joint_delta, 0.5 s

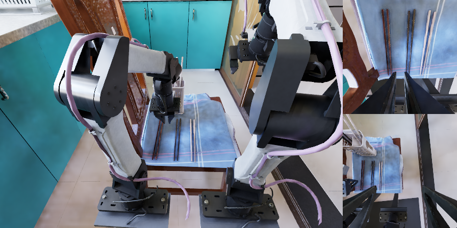R joints -12 74 92 -79 -6 -11, 279 -191 323, 49 0 -87, 1 -100 1, 90. L joints -18 85 60 -58 -2 -18, 263 70 128, 14 -1 -99, 0 -100 1, 15. Camera -240 1 556, 78 8 -62, 7 -100 -4

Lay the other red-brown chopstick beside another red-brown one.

done
